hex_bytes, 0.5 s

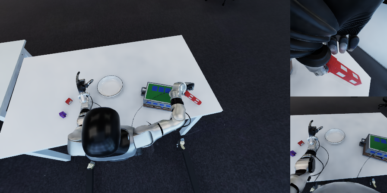R 262 765 471, 28 92 -27, -56 -7 -82, 25, tips -11 -78 133, -12 -116 131, 0 -81 80, 14 -82 76, 29 -85 72. L -387 713 560, 54 -24 81, -84 -9 54, 88, tips -18 37 135, -21 148 127, 0 80 79, 14 84 74, 31 84 74. Camera 831, 0 87 50, 100 0 0

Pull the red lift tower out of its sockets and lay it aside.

87076494A80894E870FFF800800800800800800800800800800800800800800800800800800800800800000800800800800800800800800800800800800800800800
